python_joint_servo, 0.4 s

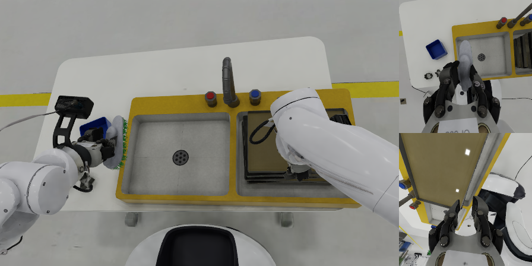R joints -37 -27 14 -105 127 57 -61, 376 -299 185, 10 -5 -99, -95 -29 -8, 28. L joints 75 -59 -47 -124 75 43 -76, 417 123 264, 66 -7 -75, -12 -99 -1, 22. Camera 145 -211 867, 42 17 -89, 4 -98 -17
right.servo_j([-0.639, -0.472, 0.246, -1.840, 2.213, 0.992, -1.058])
right.gripper.move(0.028)
left.servo_j([1.316, -1.035, -0.823, -2.164, 1.317, 0.758, -1.327])
left.gripper.move(0.022)

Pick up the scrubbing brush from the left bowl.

right.servo_j([-0.198, -0.444, -0.294, -1.998, 1.758, 1.000, -0.667])
left.servo_j([1.151, -1.378, -0.650, -1.708, 1.460, 0.778, -1.429])
left.gripper.move(0.000)
